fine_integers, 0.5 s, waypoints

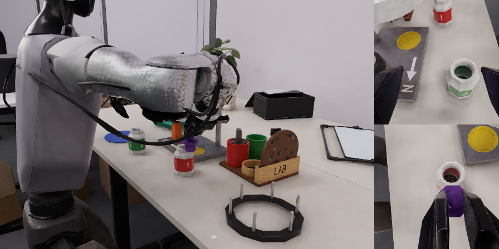R 226 -102 110, 8 67 -74, 99 -13 -1, 14. L 210 148 108, 17 -84 -52, -98 -13 -13, 74. Camera -116 -660 327, 49 82 -29, 86 -51 0
22616,-10181,11048,-19150,-16774,-7361,1436,21032,14848,10758,16995,-16078,10777,7447

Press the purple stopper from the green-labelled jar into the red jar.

22846,-10226,11349,-19106,-16827,-7487,0,25533,12940,17904,17068,-18863,11365,7528
